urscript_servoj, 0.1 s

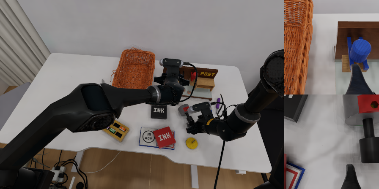R joints 7 124 -25 -15 -36 -4, 289 -238 51, 44 22 -87, 43 -90 -1, 47. L joints -55 152 -119 74 45 -104, 468 -117 148, 83 -3 -56, -3 -100 0, 37. Camera -1 -35 681, 55 6 -83, 10 -99 0
servoj([0.1215, 2.1681, -0.4420, -0.2690, -0.6317, -0.0759]) # right
rq_move(134) # right
servoj([-0.9630, 2.6581, -2.0834, 1.2865, 0.7937, -1.8175]) # left
rq_move(161) # left

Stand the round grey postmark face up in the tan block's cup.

servoj([0.1456, 2.2797, -0.5336, -0.2383, -0.6679, -0.0932]) # right
rq_move(133) # right
